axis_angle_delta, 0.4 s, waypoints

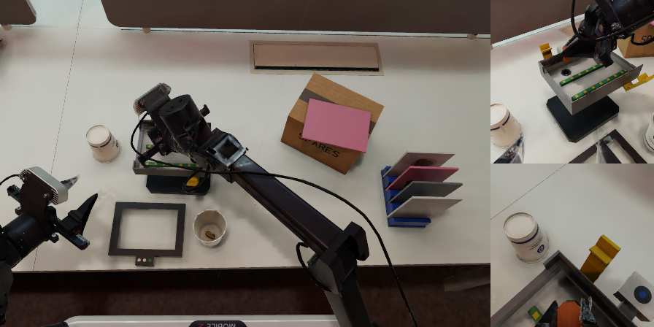R 431 119 196, 56 52 -64, 68 -73 -1, 17. L 278 230 253, 76 -54 -36, -58 -81 -2, 49. Camera 8 -11 957, 41 -6 -91, -2 -100 6

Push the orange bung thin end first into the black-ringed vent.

right position: 0.2 0.2 -1.6; rotation: -0.66 0.75 0.04 3.9; gripper: 0.3
left position: -0.1 -0.1 -0.5; rotation: -0.47 0.86 -0.18 2.1; gripper: 5.0
